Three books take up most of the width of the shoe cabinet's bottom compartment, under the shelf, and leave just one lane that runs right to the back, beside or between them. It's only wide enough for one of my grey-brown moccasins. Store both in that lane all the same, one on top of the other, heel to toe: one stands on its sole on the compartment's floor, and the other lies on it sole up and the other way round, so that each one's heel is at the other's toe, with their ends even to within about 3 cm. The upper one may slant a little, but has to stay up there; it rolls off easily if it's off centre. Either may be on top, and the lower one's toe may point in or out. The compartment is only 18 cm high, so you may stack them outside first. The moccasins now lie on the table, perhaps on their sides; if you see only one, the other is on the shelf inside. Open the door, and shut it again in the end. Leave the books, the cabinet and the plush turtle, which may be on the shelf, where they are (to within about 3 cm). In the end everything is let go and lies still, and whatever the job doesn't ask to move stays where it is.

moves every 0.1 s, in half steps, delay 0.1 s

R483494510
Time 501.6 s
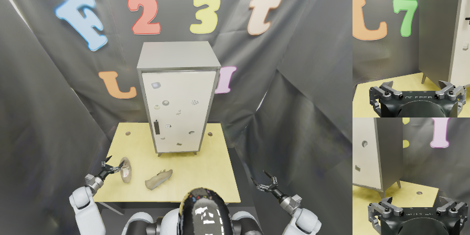C548 R633737342462526589592498540103e606752212 L399737369532525591594501467102e417754229

R466488519498498500500
R443480528e516480486
R436478533498496498500e522476483
R427484530496494499500
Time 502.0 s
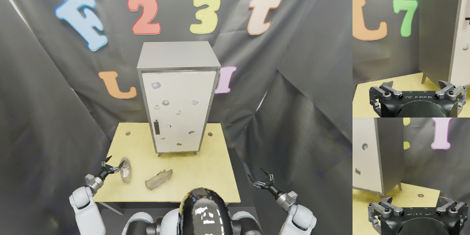C548 R626735347462526589592499539103e608751212 L399737369532525591594501467102e417754229

R454486518
R454484520e519484493
R445484529500496500500e527478492
R425486530498492498500
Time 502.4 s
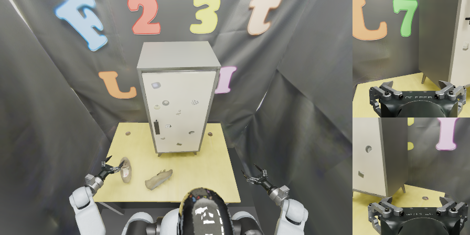C548 R617732352461527588591500541103e610748211 L399737369532525591594501467102e417754229

R452488518
R450484519504496499500e520482495
R443486528e526476495
R425490528502494502500
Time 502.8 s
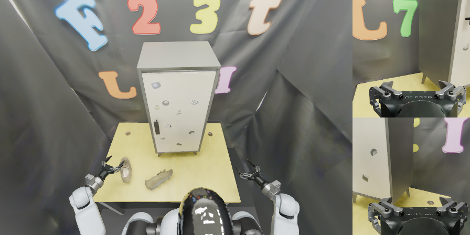C548 R607729357460526588591499542103e615746212 L399737369532525591594501467102e417754229

R448492517
R450490517504496501460e524478499
R441490524506498501460e532472498
R422494524504496501460
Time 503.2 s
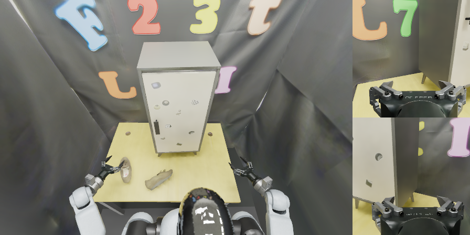C548 R596727362458523588590499543084e619744213 L399737369532525591594501467102e417754229

R447494515502496502477
R447490515506496503488e527482509
R440490522508498503495e534478512
R420498521506496503500
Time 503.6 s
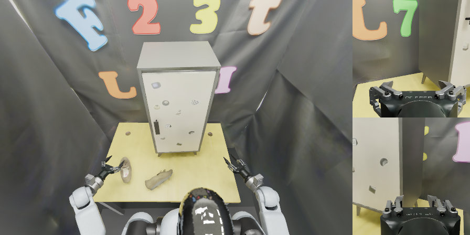C548 R586725366457519588590498544052e623742215 L399737369532525591594501467102e417754229

R447494513504496503500
R447490513506496503500e525492523
R440488520508498503500e532492532
R420490519506496503500
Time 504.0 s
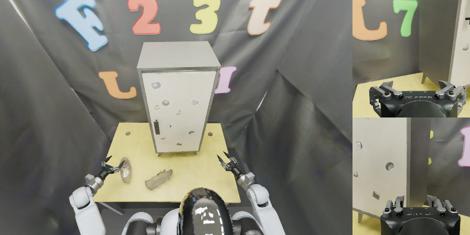C548 R575724370456514589590498544051e627742219 L399737369532525591594501467102e417754229

R447492511504498503500
R445488511504496503500
R438486518506498503500e523510553
R424480518508498503500e523514568
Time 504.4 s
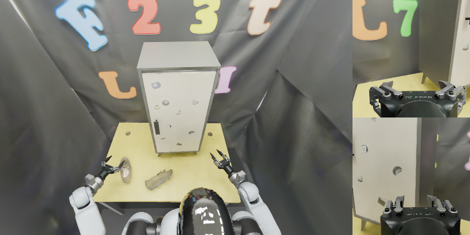C548 R564723374456510589589499545051e630744227 L399737369532525591594501467102e417754229

R447488509
R446484507502496504500
R439482514
R425474516504498503500e497530585
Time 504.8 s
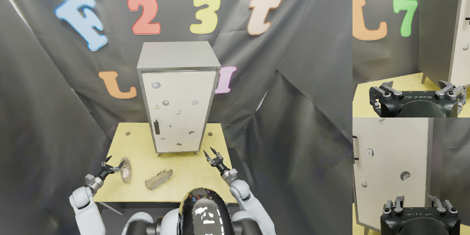C548 R553721377455507589589499545051e632747238 L399737369532525591594501467102e417754229

R449478511504498503500e510508559
R448482507
R439480514500500502500
R425470514
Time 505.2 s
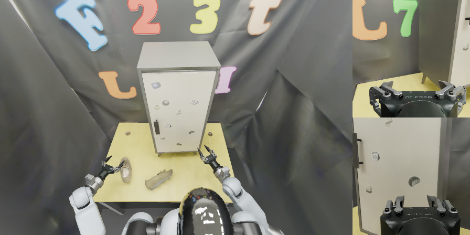C548 R542717380455506589589499545051e631752252 L399737369532525591594501467102e417754229

R449478509e495508567
R453480508e499500571
R443482511500500500500
R425472512
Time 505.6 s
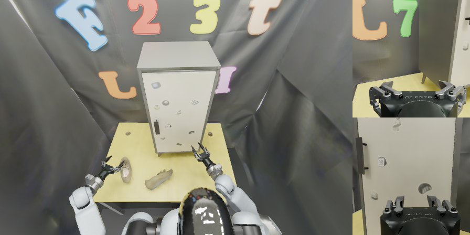C548 R531713382456505589590500544051e626757267 L399737369532525591594501467102e417754229

R450480506e479504567
R450480506e485494569
R443480509502500500500
R424472508
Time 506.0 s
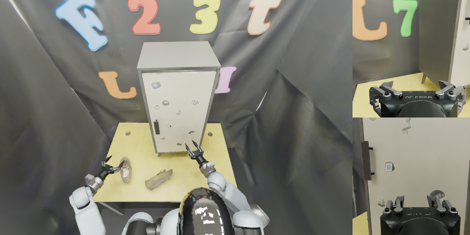C548 R520709384456504590590501544051e618760281 L399737369532525591594501467102e417754229

R452484504
R450484502502500504500
R440484504e458492566
R422480502502500504500e452486579
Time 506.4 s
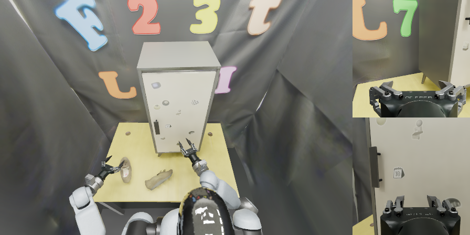C548 R510705385456502590590503544051e607762291 L399737369532525591594501467102e417754229

R450482502
R447490499506500501500
R439488500508504503500e462486549
R421490496508502503500e453480561
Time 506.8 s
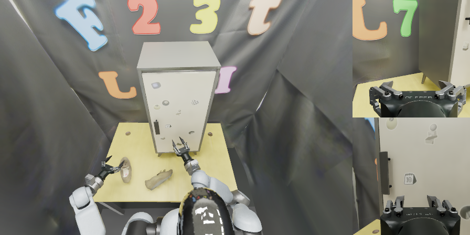C548 R499702385458498591591503542051e600761302 L399737369532525591594501467102e417754229

R447492497506500499500
R451498496506500501500
R451494498510502503500e477478539
R445500495508502501500e478472549
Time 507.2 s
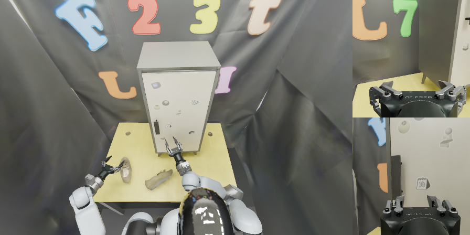C548 R488700384459492591591503541051e593758309 L399737369532525591594501467102e417754229

R455498498508502499500
R461498495508500501500
R478500499e496478529
R484502500e498472533
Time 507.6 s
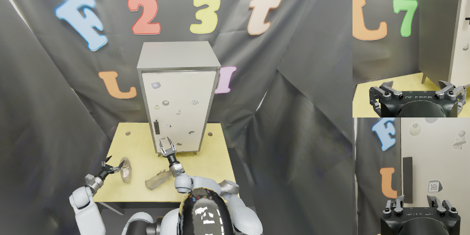C548 R480699384460487591592502540051e588755316 L399737369532525591594501467102e417754229

R484496500506502499500
R484500498
R484502498
R488498500502500502500e494484519
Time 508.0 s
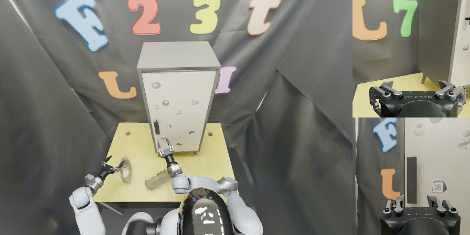C548 R477699383461485591592501540051e587752320 L399737369532525591594501467102e417754229

R488498500504500501500e497482521
R488500500
R490502501502502500500
R494498499
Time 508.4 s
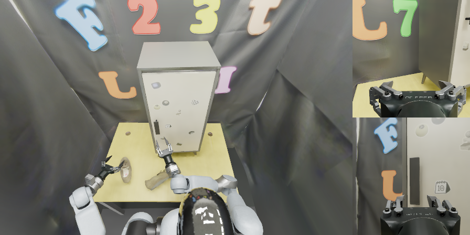C548 R475699383461483591592501539051e586750322 L399737369532525591594501467102e417754229

hold
hold
hold
R495498511
R492496519
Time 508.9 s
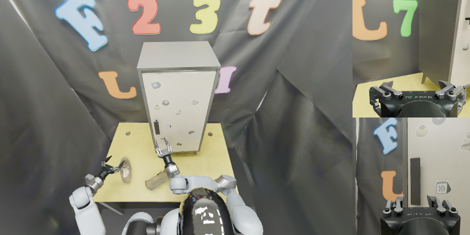C548 R474699383462482591592501539051e585750322 L399737369532525591594501467102e417754229

R489492536
R486490546502500498500
R486490550
R486490548
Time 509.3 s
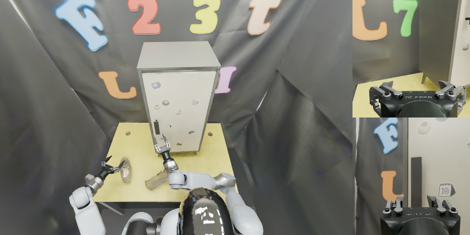C548 R471697390461482590592500539051e584747325 L399737369532525591594501467102e417754229

R486490544e491470527
R485490542e492468529
R490492532
R491496521
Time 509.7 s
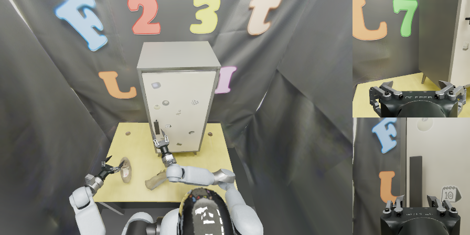C548 R468696398461482591592500539051e582743329 L399737369532525591594501467102e417754229

R495498511
R499498504e501490508
R500498502500500500460e501492506
R500498502500500500460
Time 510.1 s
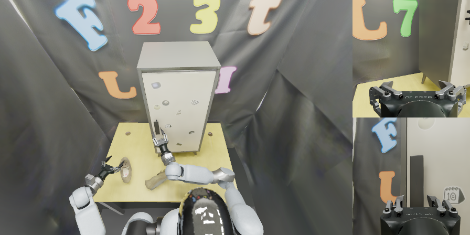C548 R467695400461482590592500539046e582741330 L399737369532525591594501467102e417754229

R502502502500500500460
R498502500500498500471
R498502500500498500471
R498502500498500500471
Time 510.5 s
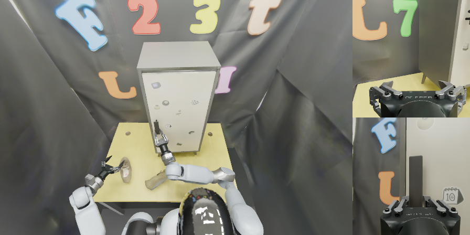C548 R468695400462482591592500539029e582741331 L399737369532525591594501467102e417754229

hold
hold
R498502488500494500490
R501502478500490500490
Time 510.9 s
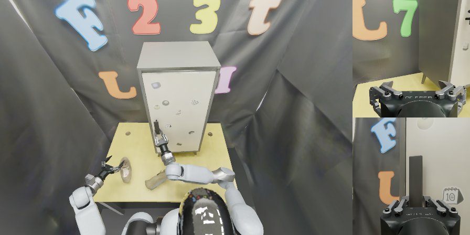C548 R468695400462482591592500539029e583741330 L399737369532525591594501467102e417754229

R506502451500480500490
R511502432500474500490e575494488
R510500450500482500490e552490495
R512500452500482500490
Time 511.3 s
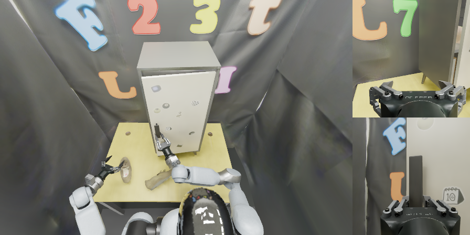C548 R469695391451482585586500550029e592740329 L399737369532525591594501467102e417754229

R518502439500476500490
R520502435500474500490
R526500434500476498490
R529502432498474498490
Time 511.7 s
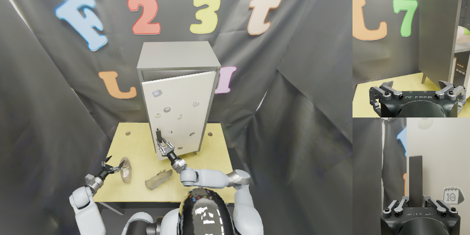C548 R473695380438482576578500563029e606738325 L399737369532525591594501467102e417754229

R530500436500474500490e578496451
R534500439500474500490e581494443
R538502437500472500490
R539500441500476500490
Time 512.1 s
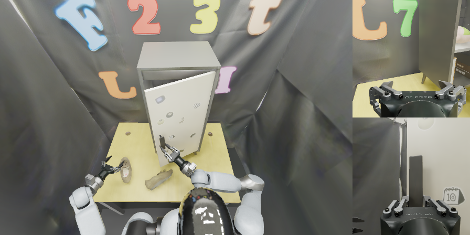C548 R479695368425482563564500577029e622735316 L399737369532525591594501467102e417754229

R543500444500476500490
R547500443500474498490
R546502448500476498490
R548500451500478500490e565462425
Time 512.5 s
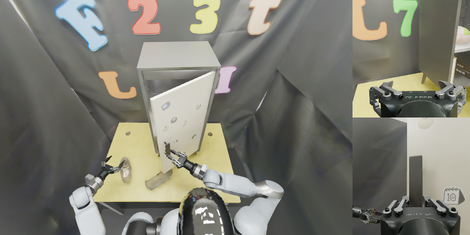C548 R487695356414482548549500587029e639727304 L399737369532525591594501467102e417754229

R554500451500476500490e562458419
R555500455500478500490
R557502460500482498490
R562502462500484498490
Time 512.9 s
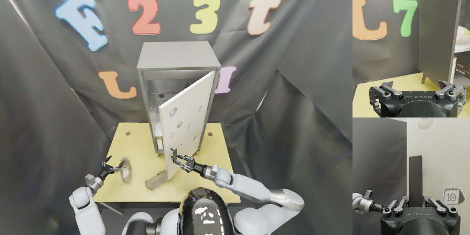C548 R497695347407482533533500594029e651717289 L399737369532525591594501467102e417754229

R564500463500486498490
R567500469500488500490
R569500471500488500490
R569502475500488500490
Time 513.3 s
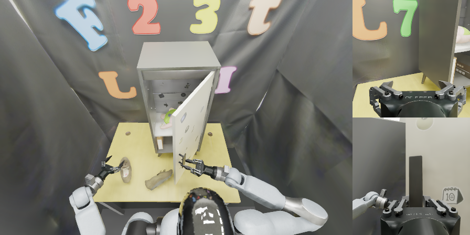C548 R510695339404482522522500597030e658704275 L399737369532525591594501467102e417754229

R543502488500494498490
R543502492500494498490
R561502488500490500490
R575502486502488500490
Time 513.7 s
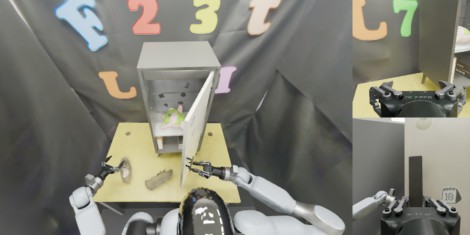C548 R520695334403482514514500599030e661694266 L399737369532525591594501467102e417754229

R546502494
R546502500500494498490
R564502498500490498490
R576502498500490498490
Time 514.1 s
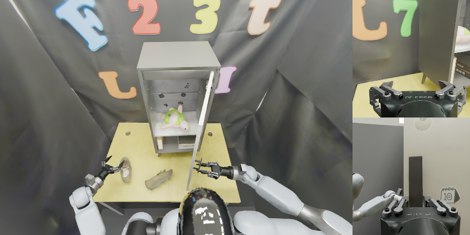C548 R531695332402482506507500600030e661688260 L399737369532525591594501467102e417754229

R547502504
R543502506500496500490
R551502507500492500490
R554502509500494498490
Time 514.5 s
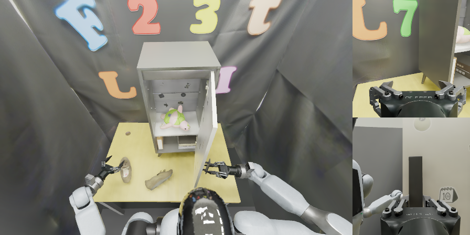C548 R541695331402482500500500600030e661685257 L399737369532525591594501467102e417754229

R544502510500496498490
R536502511500498498490
R524502511
R519500510500500500490
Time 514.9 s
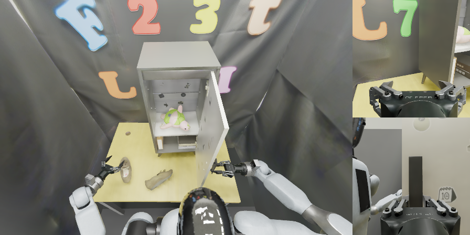C548 R549695331402483495495500600030e661684257 L399737369532525591594501467102e417754229

R522500511
R520502512500500500490
R515502510
R515500510500500498490
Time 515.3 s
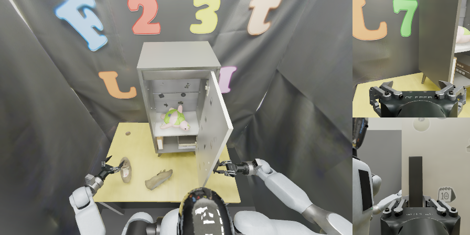C548 R552695331402482493493500600030e661685257 L399737369532525591594501467102e417754229

R515500510
R515500510500500500490
R513500510
R509500511
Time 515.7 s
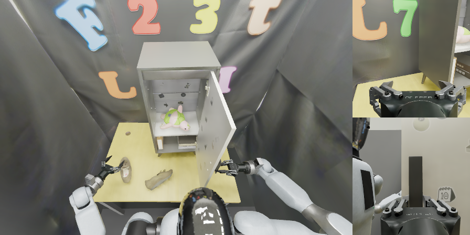C548 R554695331402483492492500600030e661685257 L399737369532525591594501467102e417754229

R505500509
R503500510
R503500510
R503500510
R503500510
R503500510
R503500510
R503500510 L513510504494502503500
R503500510 L527518509489504507500
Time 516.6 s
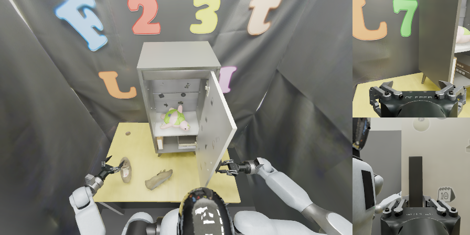C548 R554695331402482491491500600030e661685257 L399737369532526591594501467102e416753229

R503500510 L546530516483510512500
R503500510 L557538519480512515500e444450491
R503500510 L550534516482510514500e446448489
R503500510 L554536513484510514500
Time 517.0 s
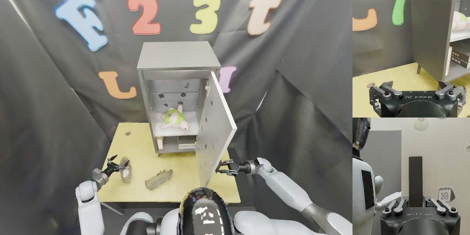C548 R554695331402483491491500600030e661685257 L408743372534539586592504461102e409748229

R503500510 L559540517482510514500
R503500510 L561538516482510516500e441440510
R503500510 L558536515484510516500e424404504
R503500510 L562548510482510516500
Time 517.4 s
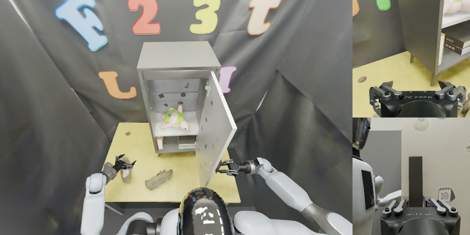C548 R554695331402483491491500600030e661685257 L418750376534552578589509455102e399737231

R503500510 L562550510482510518500
R503500510 L539532503489508511500
R503500510 L538532499489508509500
R503500510 L549540506485508512500e451406557
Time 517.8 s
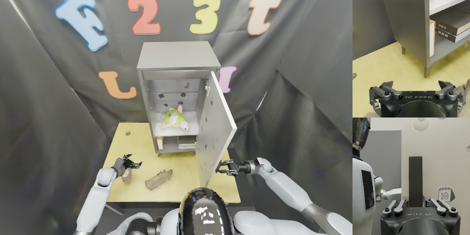C548 R554695331402483491491500600030e661685257 L428758378533563571585513449102e386718237

R503500510 L559544504482512516500e448388581
R503500510 L560548498480512519500
R503500510 L558550496478512519500
R503500510 L550540496482512514500
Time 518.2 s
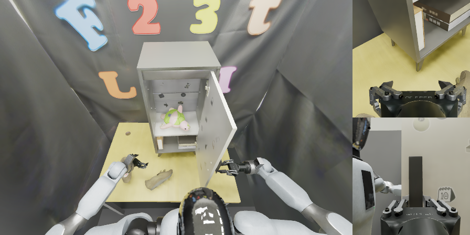C548 R554695331402483491491500600030e661685257 L440766379530574560580515442102e378698253

R503500510 L545538492482510516500
R503500510 L549544490479510521500
R503500510 L537530491484510516500
R503500510 L535530487484510518500
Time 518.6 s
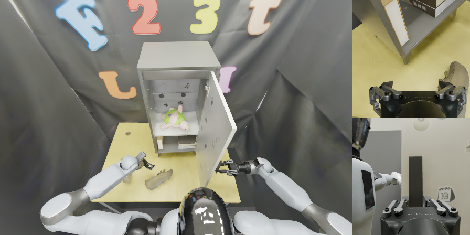C548 R554695331402483491491500600030e661685257 L450774377525585547574515434102e379676277

R503500510 L544536484481510525500e566394633
R503500510 L535520491488508518500e559410599
R503500510 L526522486488506520500
R503500510 L541530476483508524500
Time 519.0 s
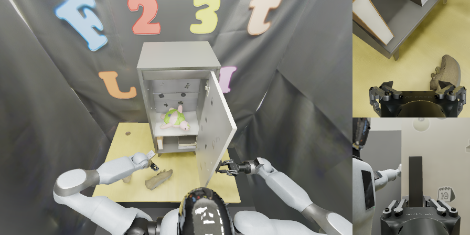C548 R554695331402483491491500600030e661685257 L458779374515592536568517429102e389660297

R503500510 L540518485488510518500e580442584
R503500510 L536518485490506517500e591442577
R503500510 L541522476487506524500
R503500510 L544518478488508520500
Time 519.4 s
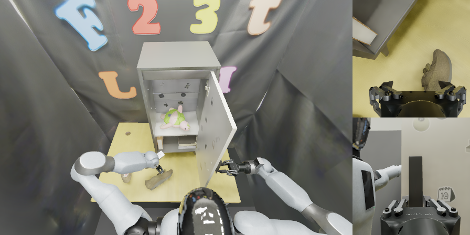C548 R554695331402483491491500600030e661685257 L466784370503597526562519424102e406650314

R503500510 L540516483490508513500e598464556
R503500510 L536516483490506513500e609460550
R503500510 L532512486492506513500
R503500510 L525510489493504509500
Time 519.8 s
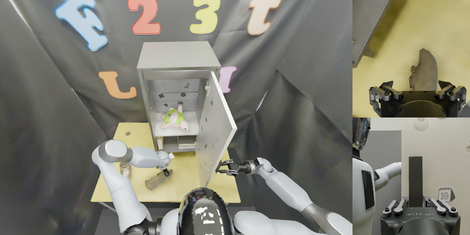C548 R554695331402483491491500600030e661685257 L475787365494598518556518419102e426644326

R503500510 L523510489493502507500e579476520
R503500510 L514504498e576466510
R503500510 L506500503499502504500
R503500510 L506504497497502504500
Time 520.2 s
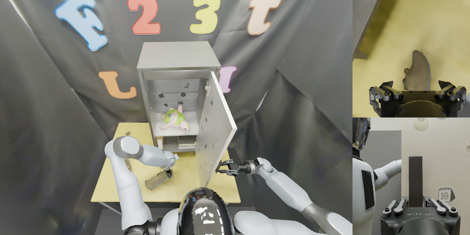C548 R554695331402483491491500600030e661685257 L479789363490598514554517418102e440640330

R503500510 L511506493e557482505
R503500510 L515504494496502502500e561480502
R503500510 L508502499
R503500510 L508504497496500502500
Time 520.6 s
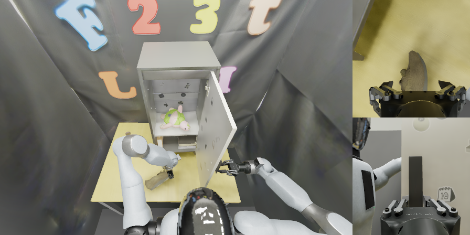C548 R554695331402483491491500600030e661685257 L481790361488599512552516416102e448637331

R503500510 L507504495e529496502
R503500510 L506500499e524494501
R503500510 L499498504
R503500510
